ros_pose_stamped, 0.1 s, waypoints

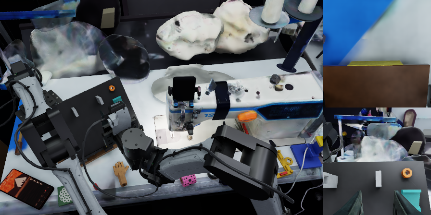R 358 209 186, 90 43 0, 43 -90 0, 33. L 497 471 17, 18 17 -97, 66 -75 -1, 98. Camera -95 109 820, 58 -7 -81, -13 -99 0
right_pose: {position: {x: 0.3585, y: 0.2085, z: 0.1860}, orientation: {x: -0.688, y: -0.157, z: -0.691, w: 0.158}}
right_gripper: {position: 0.0333}
left_pose: {position: {x: 0.4969, y: 0.4710, z: 0.0172}, orientation: {x: -0.928, y: -0.351, z: -0.116, w: 0.047}}
left_gripper: {position: 0.0976}

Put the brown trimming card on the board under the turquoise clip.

right_pose: {position: {x: 0.3585, y: 0.2086, z: 0.1864}, orientation: {x: -0.690, y: -0.158, z: -0.689, w: 0.154}}
right_gripper: {position: 0.0338}
left_pose: {position: {x: 0.4977, y: 0.4725, z: 0.0172}, orientation: {x: -0.927, y: -0.353, z: -0.120, w: 0.046}}
left_gripper: {position: 0.0982}
